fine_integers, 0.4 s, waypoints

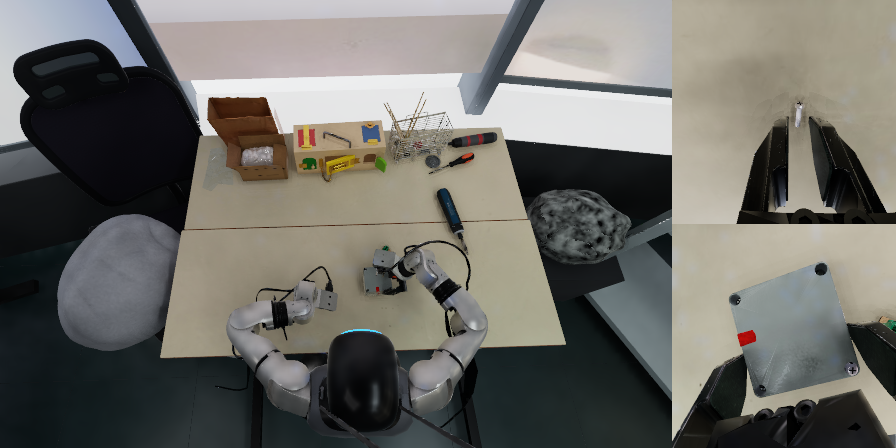R 291 -89 58, -5 51 -86, 100 7 -2, 78. L 222 139 25, 1 8 -100, -99 11 0, 14. Camera 26 42 1040, 41 0 -91, 0 -100 -1
29067,-8941,5774,-18491,-19638,-4878,7844,22177,13857,2480,-20545,22978,855,1442

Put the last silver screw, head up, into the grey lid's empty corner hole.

29095,-8996,5728,-18504,-19666,-4864,7980,22149,14031,1631,-19957,23493,917,1522
